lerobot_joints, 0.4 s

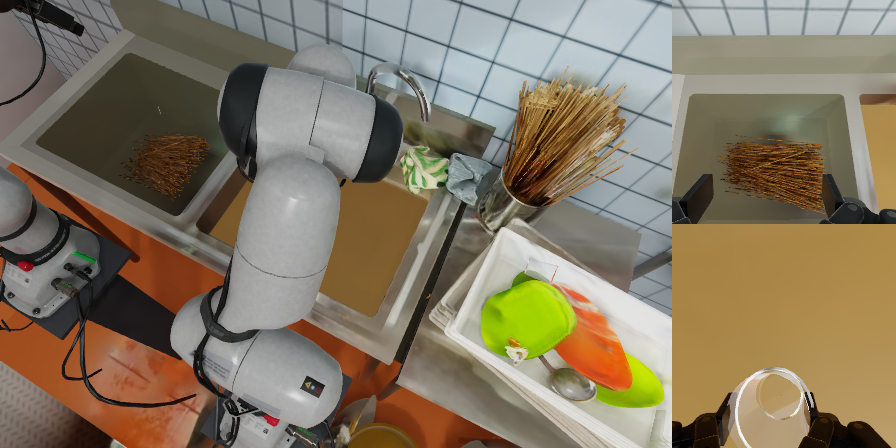R joints 1 35 23 -128 -27 152 55, 444 -73 206, -9 -3 -100, -16 -99 4, 60. L joints 4 -63 8 -160 3 124 8, 348 360 651, 48 -2 -88, -1 -100 2, 90. Camera -29 -447 1208, 39 21 -90, 47 -88 0
{"right_j1.pos": 0.9, "right_j2.pos": 35.2, "right_j3.pos": 23.1, "right_j4.pos": -127.9, "right_j5.pos": -27.4, "right_j6.pos": 152.5, "right_j7.pos": 54.9, "right_grip.pos": 67, "left_j1.pos": 3.5, "left_j2.pos": -63.4, "left_j3.pos": 8.0, "left_j4.pos": -160.1, "left_j5.pos": 2.7, "left_j6.pos": 124.3, "left_j7.pos": 7.6, "left_grip.pos": 100}

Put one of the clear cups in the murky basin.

{"right_j1.pos": 7.2, "right_j2.pos": 46.3, "right_j3.pos": 19.4, "right_j4.pos": -119.3, "right_j5.pos": -29.2, "right_j6.pos": 155.2, "right_j7.pos": 57.8, "right_grip.pos": 22, "left_j1.pos": 3.5, "left_j2.pos": -63.4, "left_j3.pos": 8.0, "left_j4.pos": -160.1, "left_j5.pos": 2.7, "left_j6.pos": 124.3, "left_j7.pos": 7.6, "left_grip.pos": 100}
